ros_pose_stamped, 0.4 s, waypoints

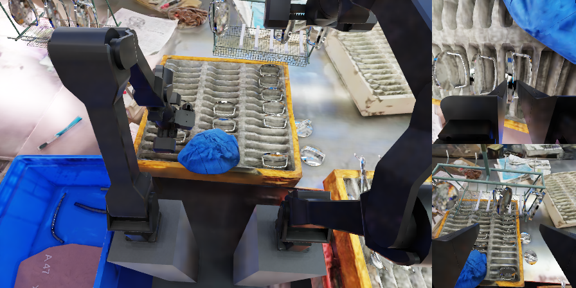R 355 -157 478, 75 -1 -66, 0 -100 1, 86. L 326 165 119, 28 -1 -96, -96 1 -28, 11. Camera -118 -1 737, 54 3 -84, 6 -100 1
right_pose: {position: {x: 0.3549, y: -0.1570, z: 0.4777}, orientation: {x: 0.912, y: -0.001, z: 0.410, w: 0.003}}
right_gripper: {position: 0.0860}
left_pose: {position: {x: 0.3260, y: 0.1652, z: 0.1189}, orientation: {x: -0.696, y: 0.704, z: -0.102, w: 0.097}}
left_gripper: {position: 0.0109}

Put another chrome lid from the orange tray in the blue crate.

right_pose: {position: {x: 0.3549, y: -0.1570, z: 0.4781}, orientation: {x: 0.912, y: -0.001, z: 0.410, w: 0.003}}
left_pose: {position: {x: 0.3206, y: 0.1651, z: 0.1409}, orientation: {x: -0.695, y: 0.705, z: -0.103, w: 0.098}}
left_gripper: {position: 0.0040}
